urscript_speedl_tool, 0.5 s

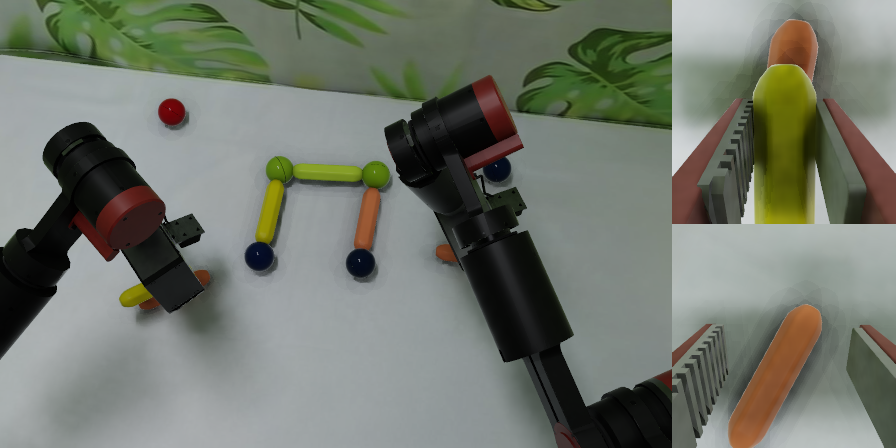R 176 874 415, 40 90 15, 35 0 -94, 46. L -185 883 376, 9 99 6, 57 -1 -82, 21. Camera 932, 0 90 45, 100 0 0

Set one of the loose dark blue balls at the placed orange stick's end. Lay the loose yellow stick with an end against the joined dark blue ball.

speedl(in_tool([0.000, 0.000, 0.000, 0.00, 0.00, 0.00]), a=5) # right
rq_move(90) # right
speedl(in_tool([0.058, 0.061, -0.008, 0.21, 0.13, -0.77]), a=5) # left
rq_move(255) # left
